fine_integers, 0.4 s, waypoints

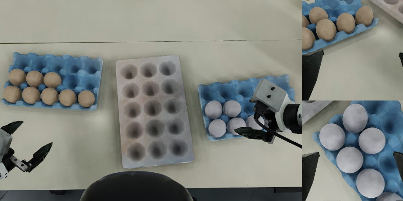R 269 -218 87, 26 58 -78, 85 -52 -10, 81. L 213 254 101, 73 -48 -47, -54 -84 1, 81. Camera 65 -3 725, 35 0 -94, 1 -100 0
26854,-21787,8671,-23157,-12424,-7386,8118,21306,25389,10132,23664,-6914,14070,8123

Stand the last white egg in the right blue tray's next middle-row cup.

22523,-20822,9949,-20978,-11604,-11032,8178,21311,25411,10116,23669,-6919,14067,8166
